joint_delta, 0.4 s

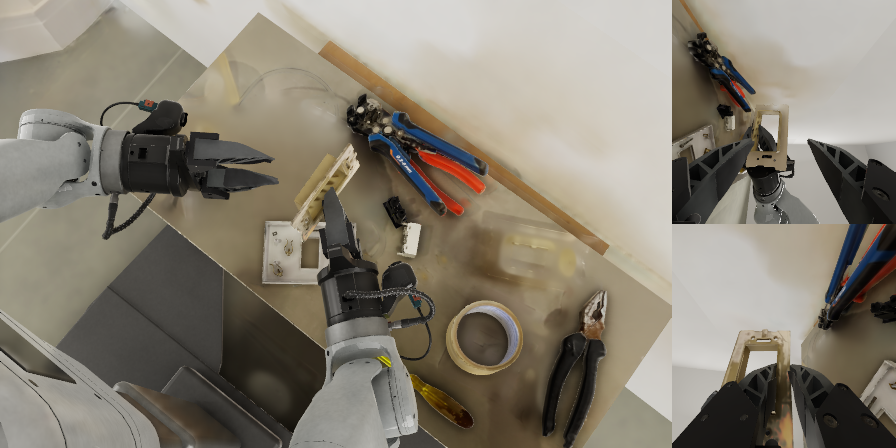R joints -92 -88 81 -44 55 16 54, 353 8 118, 66 74 -9, 6 -16 -98, 16. L joints 100 -72 -78 -58 -67 35 -58, 322 82 169, 59 -81 0, 0 0 100, 67. Camera 133 -180 1105, 20 16 -97, 63 -78 0

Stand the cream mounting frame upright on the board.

R482504475425441466411484 L626545439326452542547501
